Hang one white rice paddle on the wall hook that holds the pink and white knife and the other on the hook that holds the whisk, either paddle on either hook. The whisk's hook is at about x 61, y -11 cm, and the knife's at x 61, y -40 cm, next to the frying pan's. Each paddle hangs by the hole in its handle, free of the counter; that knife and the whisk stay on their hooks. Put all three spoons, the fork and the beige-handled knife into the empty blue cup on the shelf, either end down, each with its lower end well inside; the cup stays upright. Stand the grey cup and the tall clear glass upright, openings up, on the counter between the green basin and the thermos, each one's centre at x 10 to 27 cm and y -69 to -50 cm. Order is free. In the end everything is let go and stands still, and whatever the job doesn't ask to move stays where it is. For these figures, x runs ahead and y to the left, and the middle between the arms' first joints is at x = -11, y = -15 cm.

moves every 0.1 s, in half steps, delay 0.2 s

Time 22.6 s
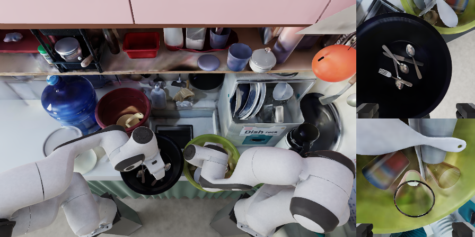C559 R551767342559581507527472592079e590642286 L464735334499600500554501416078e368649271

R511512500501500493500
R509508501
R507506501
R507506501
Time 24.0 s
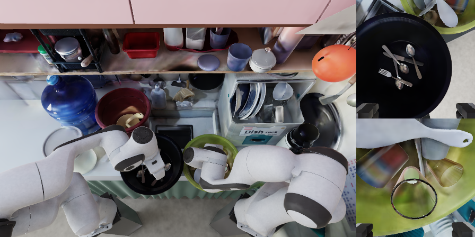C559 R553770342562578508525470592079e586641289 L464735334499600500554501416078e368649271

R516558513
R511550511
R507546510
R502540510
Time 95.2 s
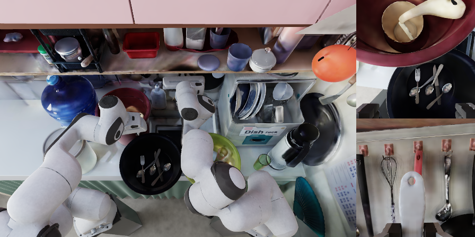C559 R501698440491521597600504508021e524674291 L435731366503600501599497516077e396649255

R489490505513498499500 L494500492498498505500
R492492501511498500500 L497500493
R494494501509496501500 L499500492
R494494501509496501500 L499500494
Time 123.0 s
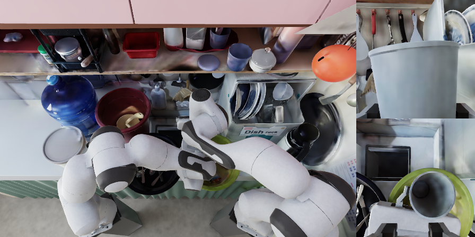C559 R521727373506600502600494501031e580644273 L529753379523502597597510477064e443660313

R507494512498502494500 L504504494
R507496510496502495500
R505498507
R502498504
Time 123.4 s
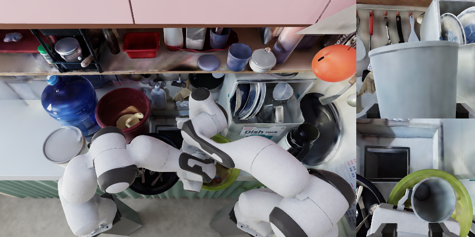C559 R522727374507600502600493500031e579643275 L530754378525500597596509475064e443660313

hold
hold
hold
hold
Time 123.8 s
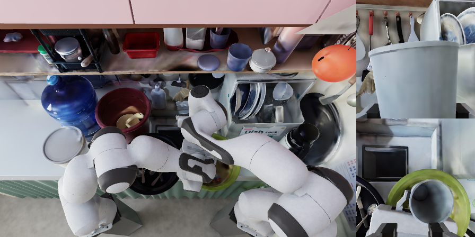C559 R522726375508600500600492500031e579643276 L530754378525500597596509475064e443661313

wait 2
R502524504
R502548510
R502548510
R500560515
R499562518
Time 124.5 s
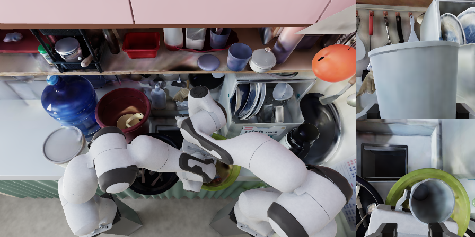C559 R522729375509600499600491500031e579643278 L530754378525500597596509475064e443661313

R500560520
R500548515
R500542511
R501536508
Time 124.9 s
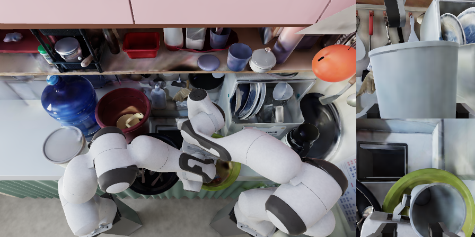C559 R522736376509600498600491500031e578643282 L530754378525500597596509475064e443660313

R501534506505498502500
R502528504505498502500
R502528504505500502500
R502528504505500502500
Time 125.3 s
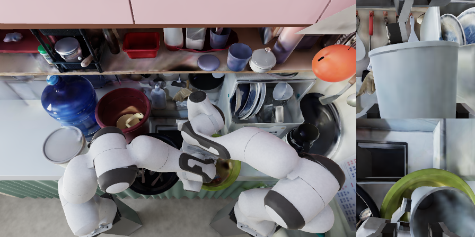C559 R522740377509600498600491500031e578642285 L530754378525500597596509475064e443660313

R502530506505500502500
R502532506
R502526506
R502520504
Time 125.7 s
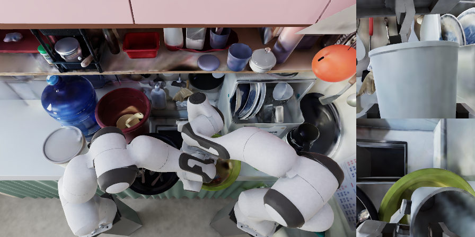C559 R522742377510600498600490500031e577642286 L530754378525500597596509475064e443660313

R500516504505500502500
R500512504505500502500
R500512504505500502500
R500512504506500504500
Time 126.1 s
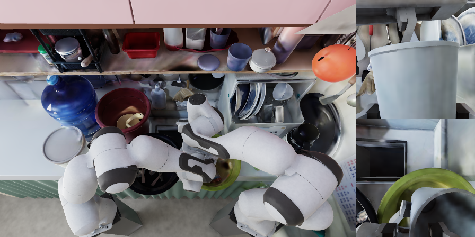C559 R522743377510599498600490500031e577642287 L530754378525500597596509475064e443660313

R502510504
R503508501
hold
hold
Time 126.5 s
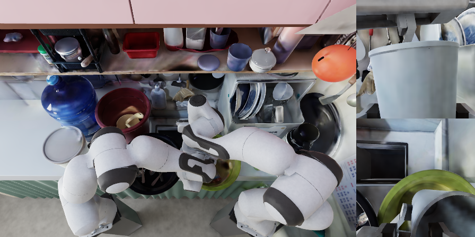C559 R522745377508600500600492500031e577642287 L530754378525500597596509475064e443660313

hold
hold
hold
hold
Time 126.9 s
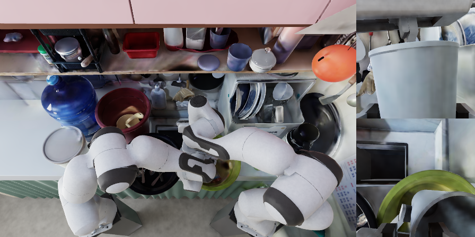C559 R522745377508600500600492500031e577642286 L530754378525500597596509475064e443660313

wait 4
R500496500500500500495
R500496500500500500495
R500498500500500500493
R500498500500500500493
R500498500498500501493
R500500500498500501495
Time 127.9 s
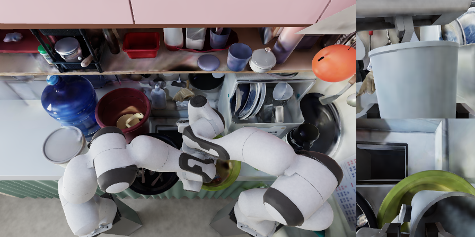C559 R522745378508600501600492500011e577642286 L530754378525500597596509475064e443660313

R499500498498500501495
R499500498498500501495
R499500498498500501495
R499500498498500501495
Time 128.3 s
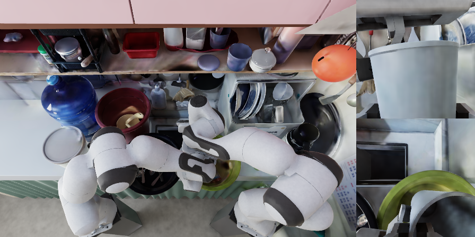C559 R523745378508600501600492500006e577642286 L530754378525500597596509475064e443660313

R499500498500500500495
R499500498499498498506
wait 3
L503500501502500499514
L503500501502500499514
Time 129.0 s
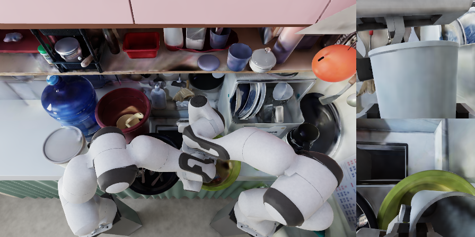C559 R523745378508600501600492499006e577642286 L530754378525500597596509475064e443660313

L501500502502500499511
hold
hold
hold
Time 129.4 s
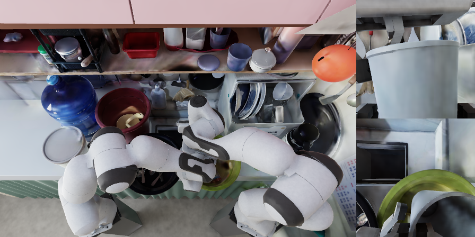C559 R522745377508600500600492500006e577642286 L530754378525500597596509475078e443660313

L495500478
L489500455
L478500429500500500500
L467498412
R531500496 L447484421491500499500
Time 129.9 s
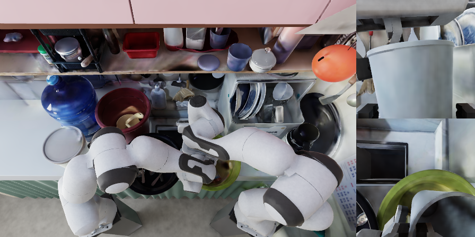C559 R522745377509600500600491501006e577642286 L530754375526500597596509475078e443659312

R559498490 L429470435484500498500
R587498485 L416458451477498497500
R583498480 L426460468479498496500
R587496474 L419456473475498498500
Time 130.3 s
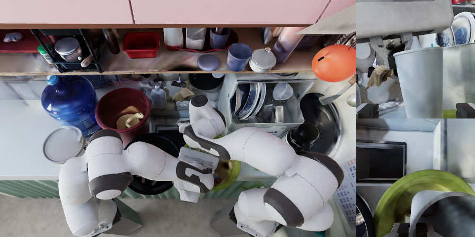C559 R527745378510600499600490501006e578642284 L524753364525506597596509474078e438655307

R588496467 L413458474473498498500
R596496466 L404458473467498499500
R582496467502502506500 L418462476474498500500
R583498469502502506500 L417458483474498500500
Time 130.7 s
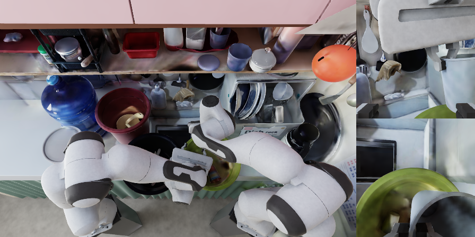C559 R540745376511599499599489501006e580643278 L515748361524518595597505474078e426648300

R585498470502502506500 L415458488472498501500
R595500473 L410460493467496503500
R580500475 L423466498473496503500
R585502479 L424464504473496503500
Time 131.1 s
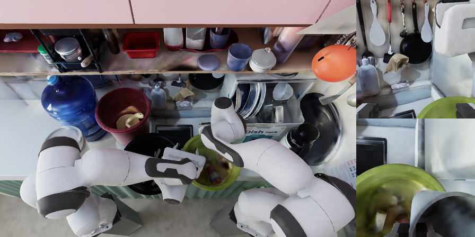C559 R550744374510599499599490501006e582644271 L506743359524529593597502475078e414643294

R590504481 L424466506470494502500
R600506486 L420468510467494503500
R586504487 L435472510473494503500
R589506490 L435470515473494503500
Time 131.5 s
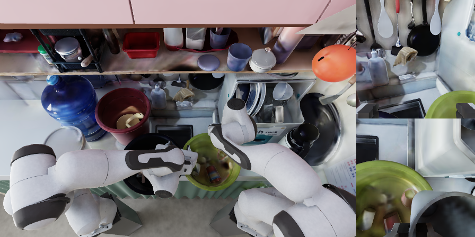C559 R563744372509600499600491501006e583645265 L495738361520544588597501477078e400642287

R590506492 L435474517471494504500
R600508495 L431474521467494503500
R583508495 L442478518472496501500
R581524496 L438476522472496501500
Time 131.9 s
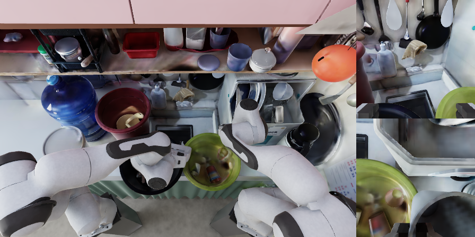C559 R576745372509600498600491500006e583646263 L486734364515556581598501481078e391642283

R578538499506500499500 L434476524468494503500
R581548501506500499500 L430476525467494503500
R559570501507500501500 L420470527463498505500
R538586501 L414468523463502505500
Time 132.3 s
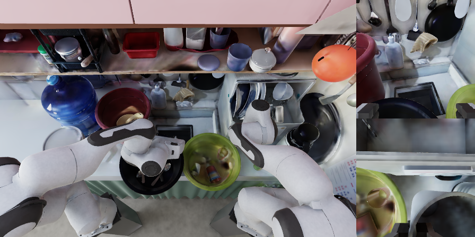C559 R588747371509600498600491500006e583646264 L478731369510568573599500485078e383643280

R517598504 L414468517463504505500
R505602502 L409470506466510506500
R502602504 L408474498468514507500
R500602504 L405476490468518507500
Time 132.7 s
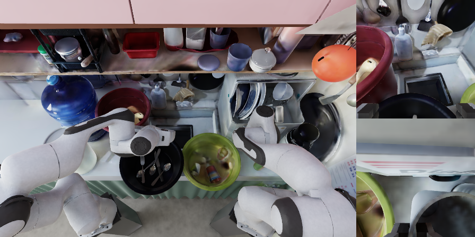C559 R592758371509600500600491501006e584644271 L465725375508580560599502485078e373646278

R500578504 L429484487476516504500
R497580503 L428484478478522505500
R495584504 L426486473480528504500
R495588504 L423486472481530506500
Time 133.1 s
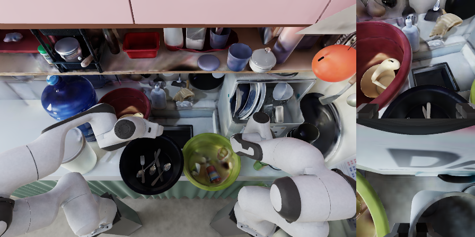C559 R592769371508600499600492502006e585642284 L453722376508587549597504478078e361651276

R494582502 L415484469480536504500
R494574502501506502500 L411482464482540503500e383596471
R494556502503506501500 L423486463483538501500
R495546504503506503500 L423486461485538500500
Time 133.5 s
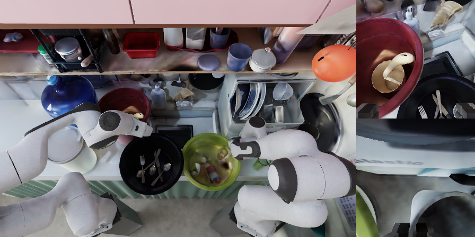C559 R591780371509600499600491503006e586642295 L440719374509591541593507463078e350659272

R495538509505506502500 L422486459485542500500
R495530509505506502500 L432490462485538500500
R495522509503506503500 L426488464485538500500
R494516507504506505500 L422486466485540500500
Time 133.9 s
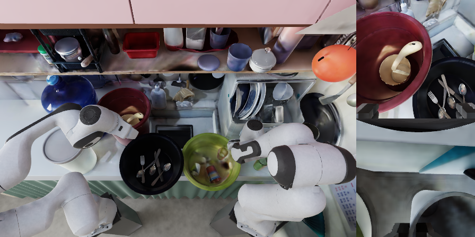C559 R592785371510599499599490503006e588642303 L428717371513594533584508446078e338670268

R494510507504506505500 L428486470487536499500
R494508507506504504500 L421482473487538499500
R494506507506504504500 L420482475487536501500
R496506506506504504500 L423482478487534501500
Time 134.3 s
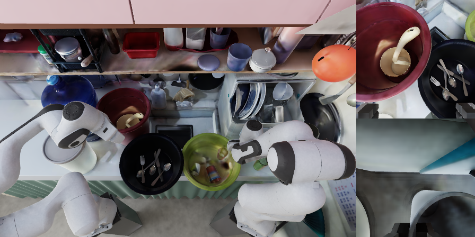C559 R591786371510600498600490502006e588643305 L417715367516596525573506432078e331681264

R496508502503504503500 L445486484488524498500
R497506499 L453488487490520498500
R497504499 L460490489491518499500
L461492490491518499500
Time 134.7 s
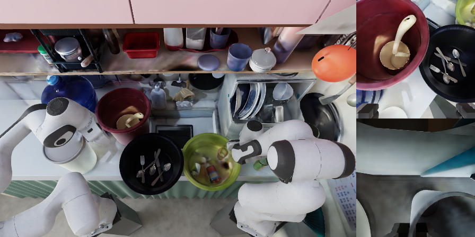C559 R591787372508600500600492501006e589643306 L408713364517597519562504422078e328688261

L464492491491516499500
L468492492491512499500
L471494493491510499500
L473494494493510499500
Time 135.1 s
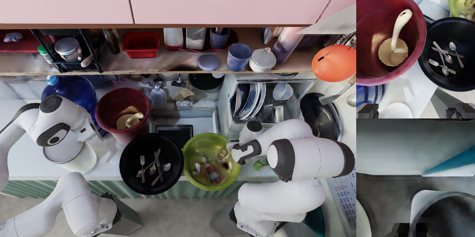C559 R591787372508600500600492500006e589643307 L403712363516597515556504417078e327691261

L473494494492510497500
L473496494492508497500
L478496494492506497500
L485498495494504496500
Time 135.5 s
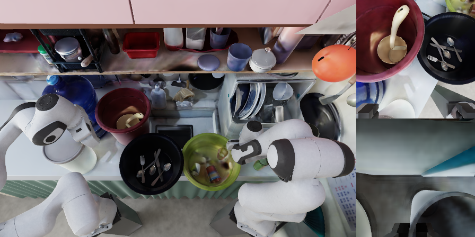C559 R591787372508600500600492500006e589643307 L400711362516598513551503414078e326692261

L490498498494502496500e504498494
L493498499e504496494
L493500499
L494500501
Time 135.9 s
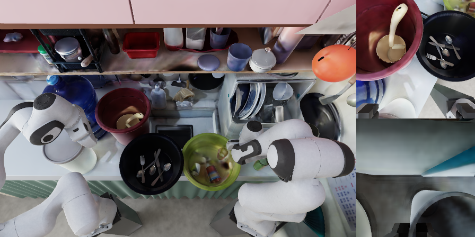C559 R591787372508600500600492500006e589643307 L399711362517598512550502413078e326693260

L494500501
L494500502
hold
hold
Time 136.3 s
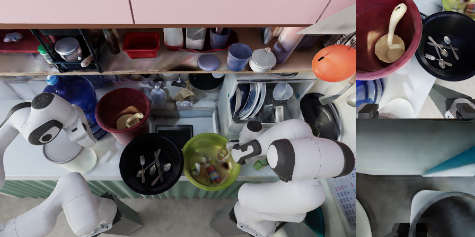C559 R591787372508600500600492500006e589643307 L399711362518598511550500413078e327693260

hold
hold
hold
hold
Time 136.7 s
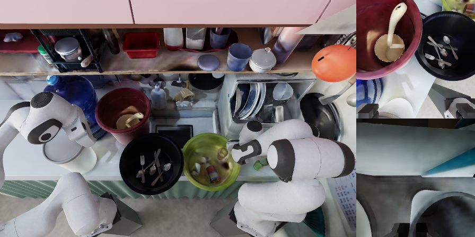C559 R591787372508600500600492500006e589643307 L398711362518598510550499413078e327693260

hold
hold
hold
hold
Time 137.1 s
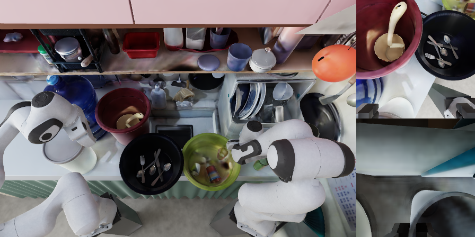C559 R591787372508600500600492500006e589643307 L398711362518598510550499414078e327692260

hold
hold
R499500498500500500518
R499500498500500500518
R499500498500500500514
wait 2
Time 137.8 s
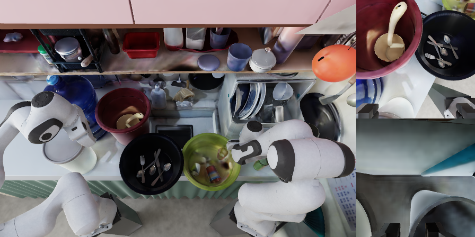C559 R591787372508600500600492500025e589643306 L398711362518598510550499414078e327692260

hold
R500482500
R500462500
R491436495
R483414490501498497500
R454396474502500499500
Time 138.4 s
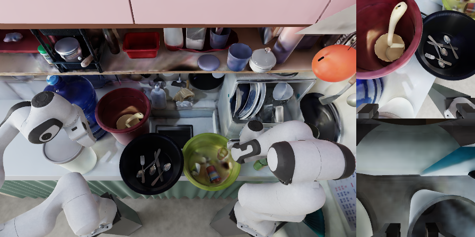C559 R591785372507600500600493499024e588643303 L398711362518598510550500413078e327692260

R429386456504504500500
R403388446507504501500
R389394438507506501500
R390420445508508499500
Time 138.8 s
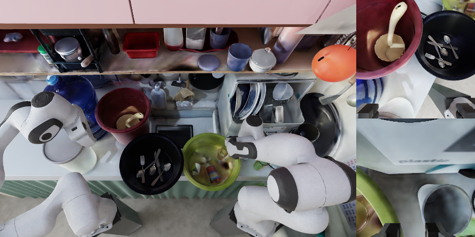C559 R582770369507600499600493497024e584643282 L398711362518598510550500413078e327692260

R398442454506508499500
R406460464506508499500
R433478476503508501500
R432486483503508501500
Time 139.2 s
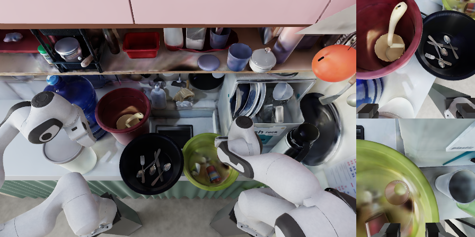C559 R566759362506600502600494494024e585646263 L398711362518598510550500413078e327692260

R425490486501508502500
R408490487501508502500
R420490491
R414490493501506502500
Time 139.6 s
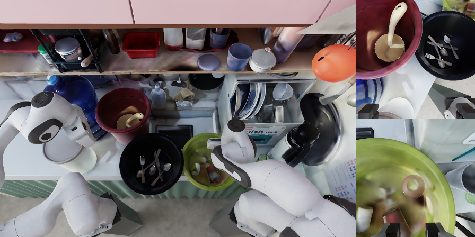C559 R556758359506600505599495491024e586648259 L398711362518598510550500413078e327692260

R410492493499506503500
R397494494499508503500
R413498496497506503500
R409500495497506503500
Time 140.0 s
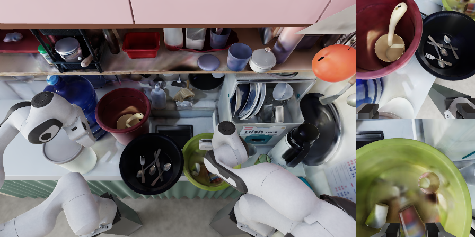C559 R545756357505600507599496489024e586648259 L398711362518598510550500413078e327692260

R404502495497506503500
R394502495497508503500
R408502498497506503500
R404508499498506505500
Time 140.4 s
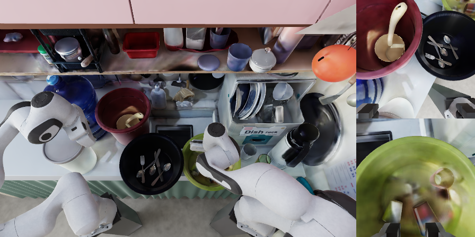C559 R534755355505600508599496487024e584647262 L398711362518598510550500413078e327692260

R400512501498506505500
R390516501501508506500
R406516505500506504500
R406524509500506504500
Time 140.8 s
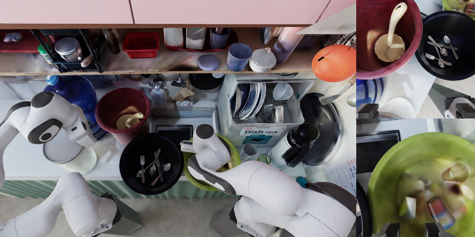C559 R522755353504600508599497484024e582645267 L398711362518598510550500413078e327692260

R407528516500506504500
R397534518502508504500
R412530518500506504500
R408538519499506507500
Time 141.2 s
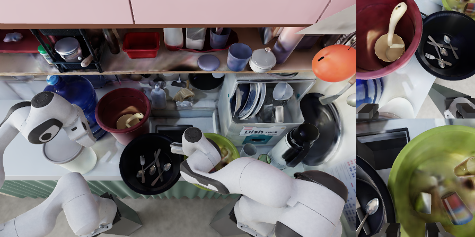C559 R511757352504599510598498482024e578644274 L398711362518598510550500413078e327692260

R406542520499506507500
R398550521499508507500
R410542519497506508500
R406548518494506511507
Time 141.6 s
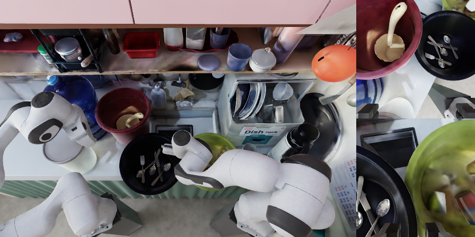C559 R500761352505599513598498480024e574643286 L398711362518598510550500413078e327692260

R403550522495508513507
R396558520495508513505
R410550519492508512500
R407556516492508512500
